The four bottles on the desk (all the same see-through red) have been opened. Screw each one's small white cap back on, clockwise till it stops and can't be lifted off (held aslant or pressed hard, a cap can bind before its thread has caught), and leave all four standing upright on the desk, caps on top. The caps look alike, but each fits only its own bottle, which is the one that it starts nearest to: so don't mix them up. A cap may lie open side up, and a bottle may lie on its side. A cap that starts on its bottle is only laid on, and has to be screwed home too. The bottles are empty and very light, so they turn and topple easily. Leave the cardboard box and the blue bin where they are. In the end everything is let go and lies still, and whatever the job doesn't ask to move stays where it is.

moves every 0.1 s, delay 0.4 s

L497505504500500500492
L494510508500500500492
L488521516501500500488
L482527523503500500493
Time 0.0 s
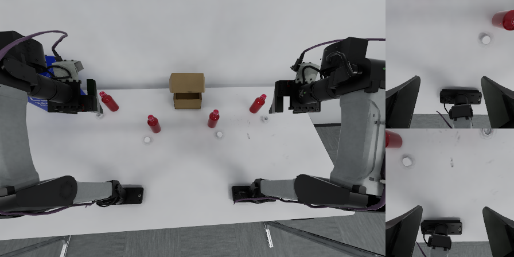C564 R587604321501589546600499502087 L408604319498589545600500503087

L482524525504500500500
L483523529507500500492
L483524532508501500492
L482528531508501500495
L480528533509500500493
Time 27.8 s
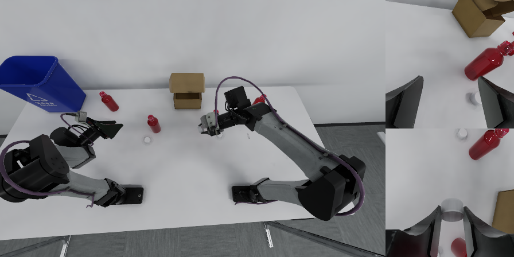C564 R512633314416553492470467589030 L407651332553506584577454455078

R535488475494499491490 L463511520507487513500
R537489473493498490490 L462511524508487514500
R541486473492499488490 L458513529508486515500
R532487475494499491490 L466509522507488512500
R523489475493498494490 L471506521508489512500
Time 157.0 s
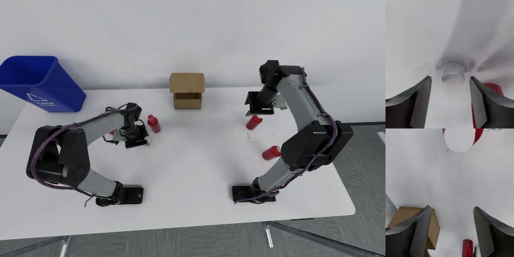C564 R572639346512598513493514401061 L441676317499600497476503597054

R473478506516478484500 L501506502502500500488
R473478505517478484500 L501505501502500500488
R472478506517478484500 L500503502502500500488
R471477506518479484500 L500501501501500500488
R469476506518479484500 L500500501501500500488
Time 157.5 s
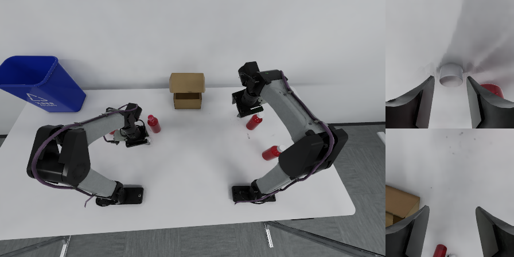C564 R557638345522593530530522407067 L441677318499600498475502597043

R468476505519480485506 L500499501501501500488
R467475504520480485506 L500500501501500500494
R465474503520480485506 L499495500501500500494
R463473503521481486500 L499491499501500500494
R462472503521482487500 L497478497501500500504
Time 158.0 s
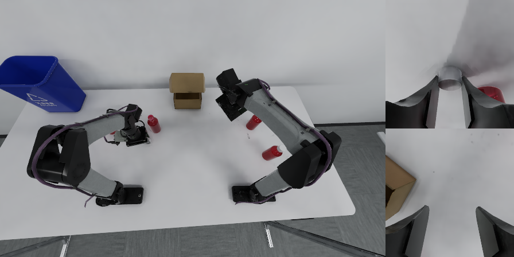C564 R544638343525585546558524422067 L441678318500600499475501597031

R462473502521483488500 L496465494
R475473504519488491500 L496465493
R476475503518490492500 L494457492500501499500
R475476502518490493500 L492453490499501498500
R472476501518490493500 L491450488498501498500
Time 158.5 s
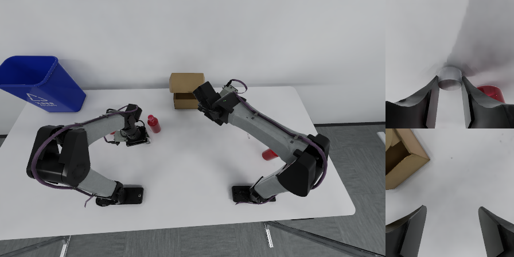C564 R525637340522572566584521450075 L441677318500600500475500597031

R466478497518489493505 L494446489498502496500
R466479497518490493505 L497445488498503495500
R466482497517491493500 L498446487498503494500
R463486495517491492500 L499445487499503493500
R461489494517491492500 L501444488499503492500
